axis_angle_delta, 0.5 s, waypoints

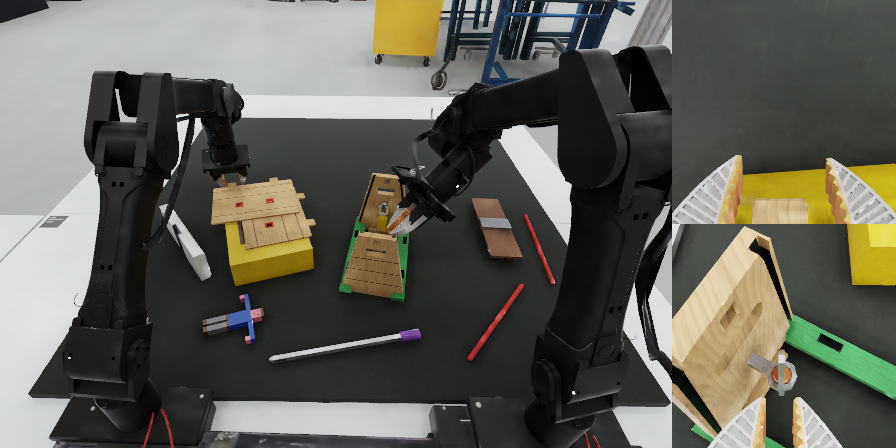R 288 -94 135, -24 65 -72, 94 34 0, 10. L 520 273 66, 23 5 -97, 26 -96 1, 34. Camera -208 -4 563, 76 3 -65, 4 -100 0

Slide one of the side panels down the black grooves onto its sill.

right position: 0.0 0.0 -0.1; rotation: 0.21 -0.31 -0.93 0.7; gripper: 1.0
left position: -0.2 0.2 0.1; rotation: 0.83 -0.56 0.10 0.8
